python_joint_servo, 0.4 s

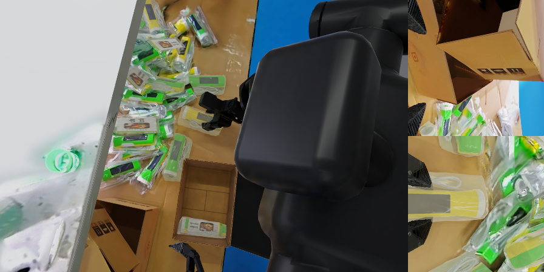R joints 27 -20 18 -105 -31 34 -25, 254 -201 26, 50 1 -86, 2 -100 0, 42. L joints 73 23 18 -139 25 9 -2, 224 301 260, 80 -13 -58, -14 -99 2, 95. Camera 156 101 1065, 7 -22 -97, -94 -33 0
right.servo_j([0.464, -0.353, 0.317, -1.828, -0.546, 0.589, -0.437])
right.gripper.move(0.042)
left.servo_j([1.278, 0.394, 0.314, -2.429, 0.432, 0.155, -0.027])
left.gripper.move(0.095)

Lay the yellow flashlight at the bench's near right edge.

right.servo_j([0.522, -0.383, 0.286, -1.963, -0.586, 0.655, -0.481])
right.gripper.move(0.026)
